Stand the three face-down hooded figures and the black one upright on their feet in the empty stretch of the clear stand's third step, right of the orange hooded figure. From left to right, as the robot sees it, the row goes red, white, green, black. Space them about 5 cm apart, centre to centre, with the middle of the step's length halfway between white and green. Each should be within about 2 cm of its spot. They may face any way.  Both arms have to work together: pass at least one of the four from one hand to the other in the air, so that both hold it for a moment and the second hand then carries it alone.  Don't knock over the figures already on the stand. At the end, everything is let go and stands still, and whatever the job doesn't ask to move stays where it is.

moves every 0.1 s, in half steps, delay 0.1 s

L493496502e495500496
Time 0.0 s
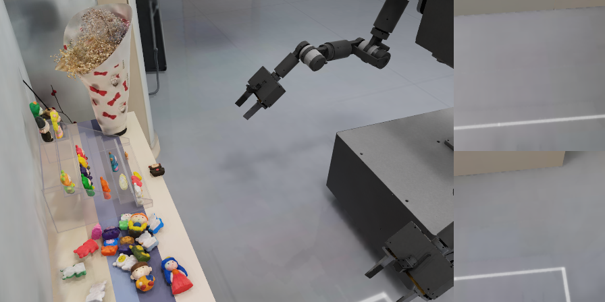C538 R516709577431569478472502596086e631667621 L594721393431568477468500595086e712670428 E500534

R504508499 L474484514510498501500e478500490
R504508501 L454466524516498501500e457498477
R502504501 L436448533521498501500e440492465
R503504499 L424430542523500500500e423486454
R504506499 L424416548524500498500e413476445
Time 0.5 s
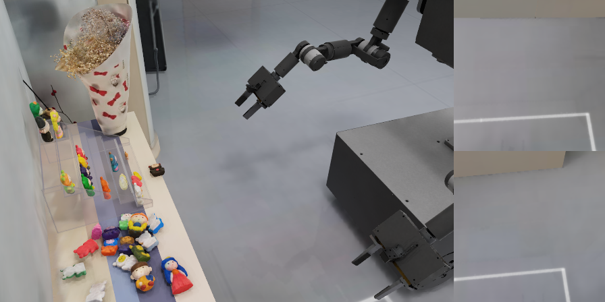C538 R516709577431569478472502596086e631667621 L583713398431571484467489594086e702668421 E500534

R504506501 L431408552523502493500e406464440
R502504501 L446400553520504490500e401450438
R502504501 L464396549515502486500e403436437
R502506501 L483400537507502479500e407424438
R504506499 L502402524501500477500e412414442
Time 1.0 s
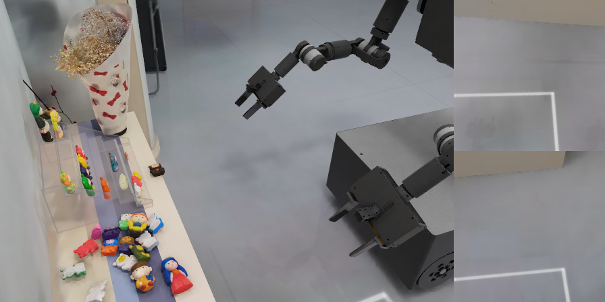C538 R516709577431569478472502596086e631667621 L569688410439579497466477591086e678655405 E500534

R504504499 L520406509497496478500e429410448
R502504501 L532410492491494478500e440408454
R502506501 L540420482488494479500e452412462
R502506501 L542430476488492481500e464422471
R503504499 L540442476488492485500e474434478
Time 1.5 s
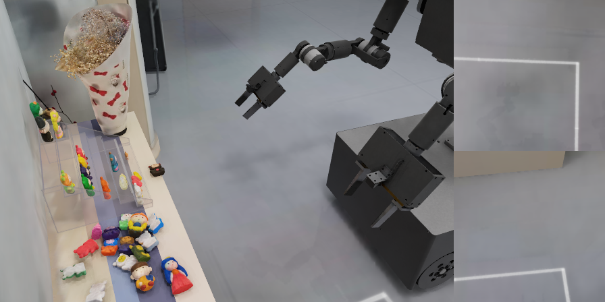C538 R516709577431569478472502596086e631667621 L577665408457590488457491590086e661632391 E500534

R504504499 L529456483491494490500e482450483
R504506501 L518474491494496494500e487470494
R502506501 L506490502e494490500
R503504499 L500498506
R504506501 L502500507
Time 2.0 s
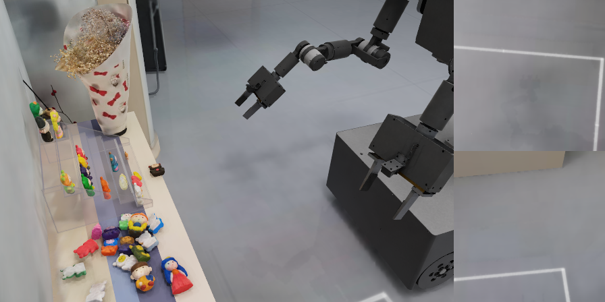C538 R516709577431569478472502596086e631667621 L582656404464591480453501588086e658622388 E500534

R504506501 L502500507
R503504499 L499500508
R503504499 L499500508
R502506501 L499500508
R502506501 L499500508
R503504499 L502500507
R504504501 L502500507
R504506501 L500502506
R503506499 L499500508
R503504499 L499500508
R502504501 L499500508
R504500482498498499500e497500497 L501500509
R511484430495494496500e484496480 L500500506
R524460369489488494500e467490461 L500502506
R540436321487482494500e456484445 L499500508
R558416292490476492500e445474431 L499500508
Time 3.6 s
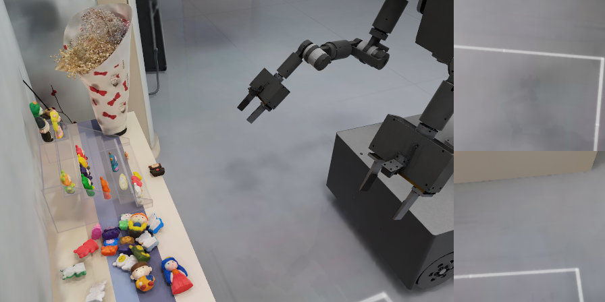C538 R518705563433569473468507595086e627666617 L582657404464591480453501588086e658622388 E500534

R581402287494474494500e442464421 L501500509
R600396300498474499500e446456418 L502500507
R611398324505476504500e452448418 L500500506
R612408359509478505500e458444420 L499500508
R604422394510482508500e469446430 L499500508
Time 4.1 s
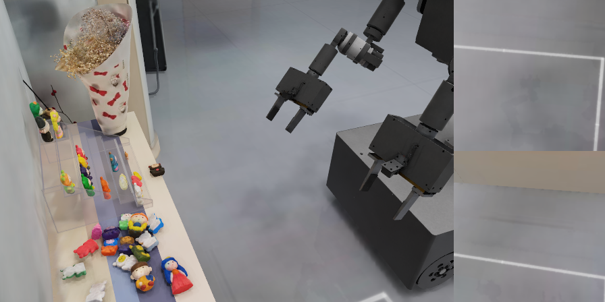C538 R545675505444570455447511584086e612654594 L583657404464591480453501588086e658622388 E500534

R587440424511488510500e478452442 L499502508
R563458452511492512500e485462459 L499502508
R538478475506494508500e493478477 L501500504
R515496493e498494493 L501500504
R504504499 L501500504
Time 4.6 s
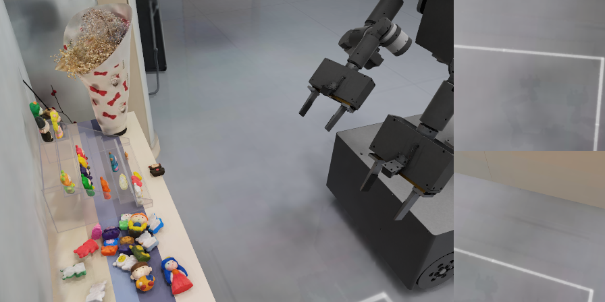C538 R563662488443568455438500579086e607644582 L583657404464591480453501588086e658622388 E500534

R502504501 L501500504
R500506500 L501500504
R500506500 L501500504
R502506501 L501500504
R502506501
R502506501
R501504503
R501504503
R500506500
R500506500
R502506501
R502506501
R502506501 B505500498
R502506501 B510500498
R500506500 B515501498
B518501498
B519501497
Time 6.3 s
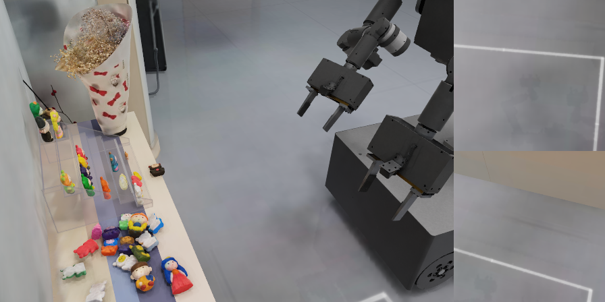C538 R561662488443568455438500579086e606644581 L582657403464591480453501588086e657622387 E500534

B520501497
B520501497
B520501497
B520501497
B519502498
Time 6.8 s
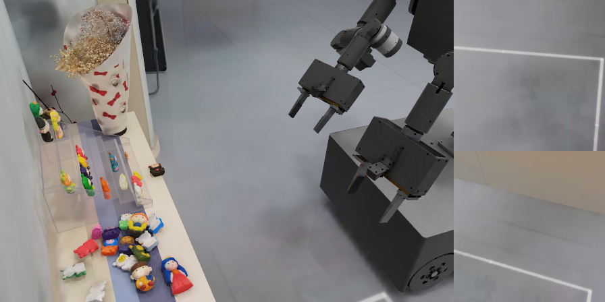C538 R554662487442569455439500579086e600644579 L574657402464591480454501589086e649622385 E500534

B519502498
B519502498
B520502497
B520502497
B520502497
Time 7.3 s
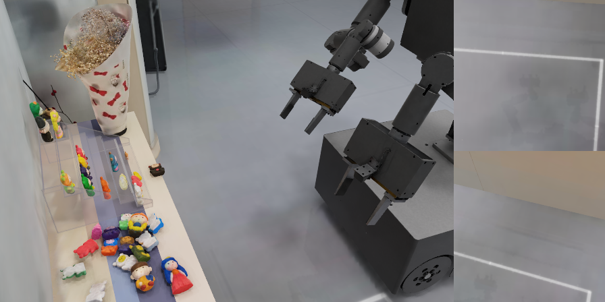C538 R548662486442569456439500580086e594644578 L568657400464591480454501589086e642622383 E500534

B520502497
B520502498
B520502497
B520502497
B519502497
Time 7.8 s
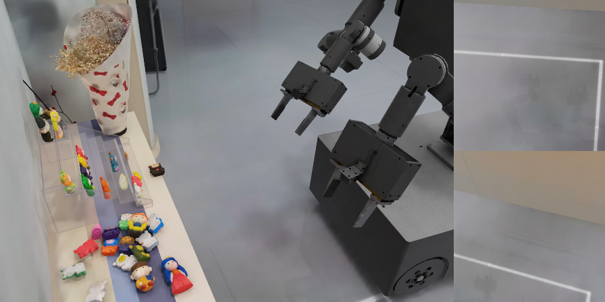C538 R542662484442569456440500580086e588644576 L561657399464591481455501589086e635622381 E500534

B519502497
B519502497
B520502498
B520502498
B520502497
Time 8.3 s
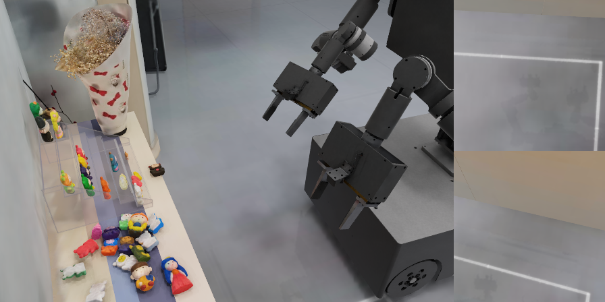C538 R536662483442569457440500580086e583644575 L554657398464591481455501589086e628622380 E500534

B520502497
B519502497
B519502498
B519502497
B520502497
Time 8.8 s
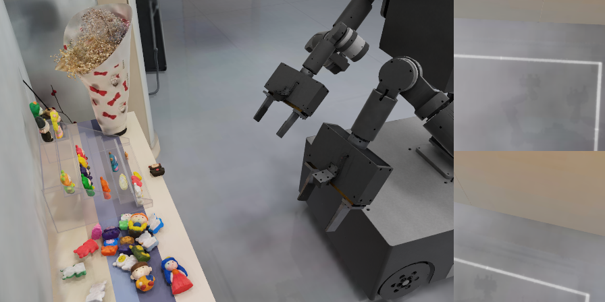C538 R529662482441569457441500581086e577644573 L547657396464591481456501590086e621622378 E500534

B520502497
B520502497
B520502498
B520502498
B520502497
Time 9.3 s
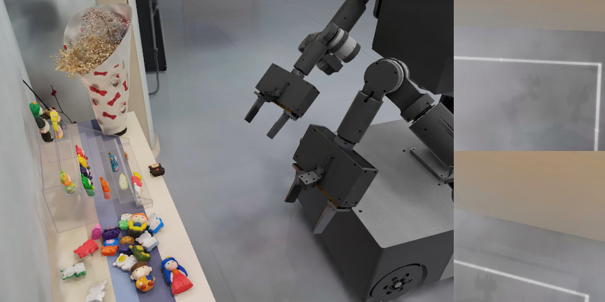C538 R524662481441569457441500581086e572644572 L541657395464591481456501590086e615622376 E500534

B519502497
B519502497
B519502497
B519502497
B520501497
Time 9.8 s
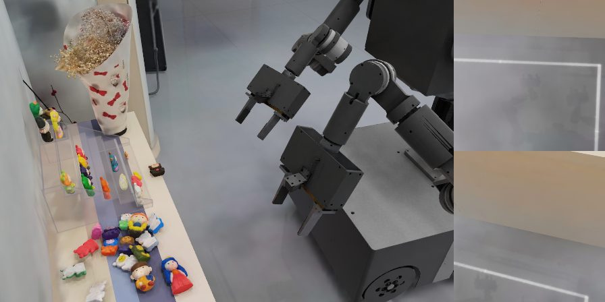C538 R517662480441569458442500582086e566644570 L533657394464591482457501590086e607622374 E500534

B520501498
B520501498
B520501497
B520501497
B520501497
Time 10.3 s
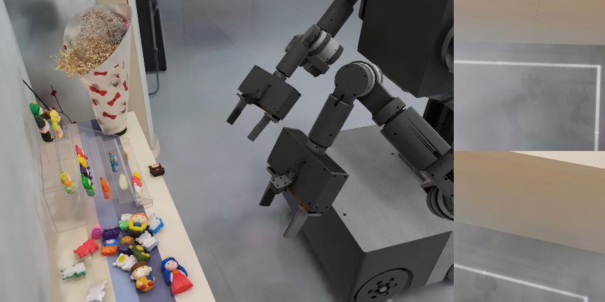C538 R511662478440569458443500582086e560644569 L527657392463591482458501591086e601622372 E500534

B520501497
B519501498
B519501498
B519501497
B520500497
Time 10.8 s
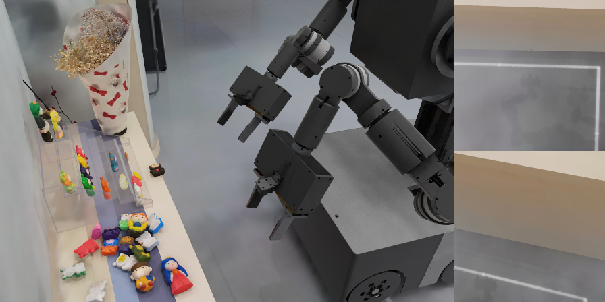C538 R504662477440569458443500582086e554644567 L520657391463591482458501591086e594622371 E500534

B520500497
B520500497
B520500497
B520500497
B520500498
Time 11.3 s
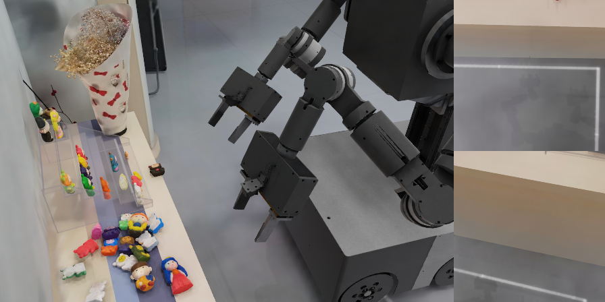C538 R498662476440569459444500583086e548644566 L513657390463591482459501591086e587622369 E500534

B520500498
B520499497
B519499497
B519499497
B519499497
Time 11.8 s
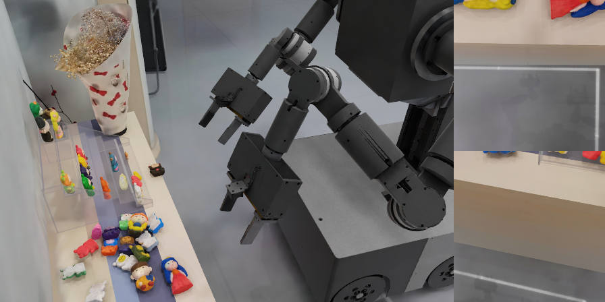C538 R492662475440569459444500583086e543644564 L507657389463591483459501591086e580622367 E500534

B520499497
B520499498
B520500498
B520500498
B520500497
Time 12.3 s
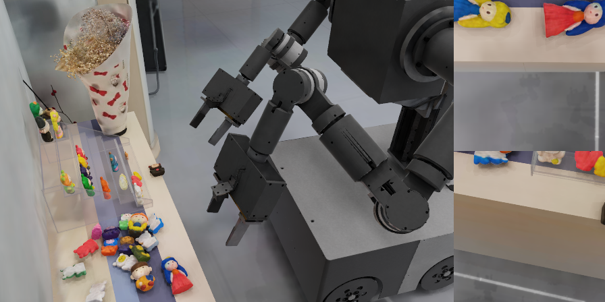C538 R485662474439569460445500583086e537644563 L499657388463591483460501592086e573622366 E500534

B520499497
B520499497
B520499497
B520499497
B520499497
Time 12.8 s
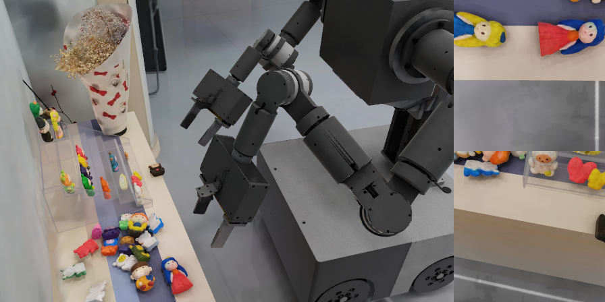C538 R479662473439569460445500584086e531644562 L492657387463591483461501592086e565622364 E500534

B520499498
B520499498
B519500497
B519500497
B519500497
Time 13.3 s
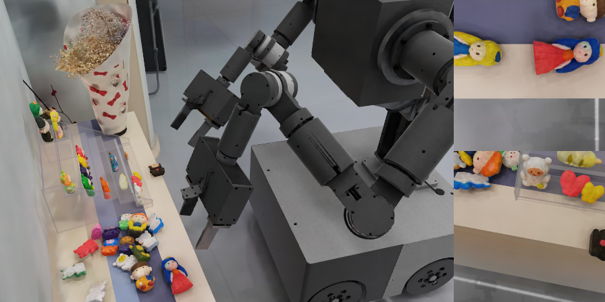C538 R473662472439569460446500584086e526644561 L486657386463591483461501592086e559622363 E500534

B520499497
B520499498
B520499497
B520499497
B520499497
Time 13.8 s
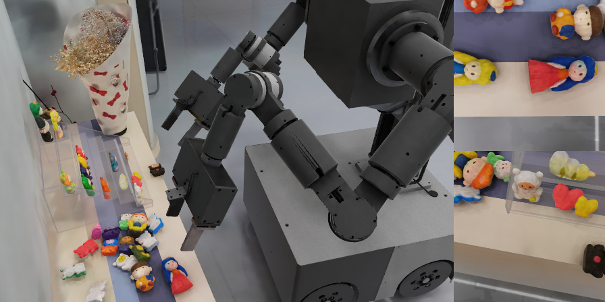C538 R466662472439569461446500584086e520644560 L478657385463591484462501592086e551622362 E500534

B520499497
B520500498
B520500498
B520500498
B520499497
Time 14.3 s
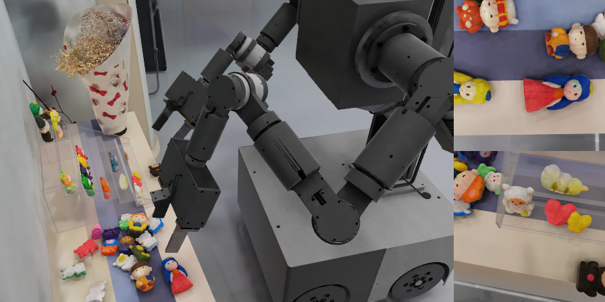C538 R460662471438569461447500585086e514644558 L472657384463591484462501593086e544622360 E500534

B520499497
B520499497
B520499497
B520499497
B520499497
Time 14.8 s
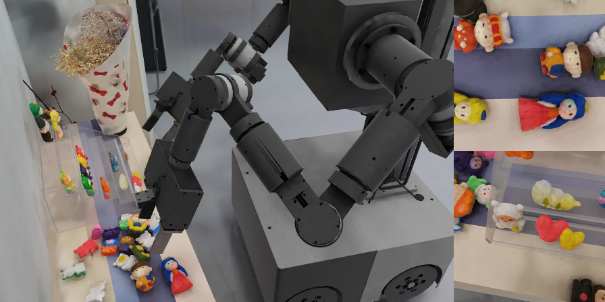C538 R454662470438569462447500585086e508644557 L465657383462591484463501593086e537622359 E500534

B519500498
B519500498
B519500497
B520499497
B520499497
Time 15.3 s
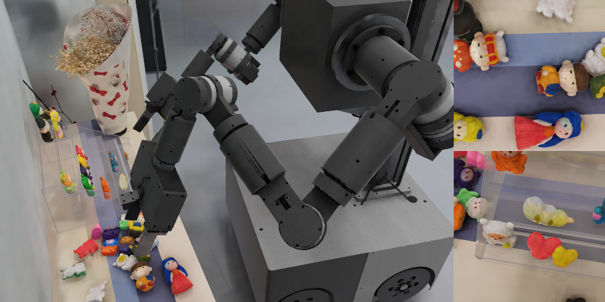C538 R448662469438569462448500585086e503644556 L458657382462591484464501593086e530622358 E500534

B520499497
B520499497
B520499498
B520499498
B520500497
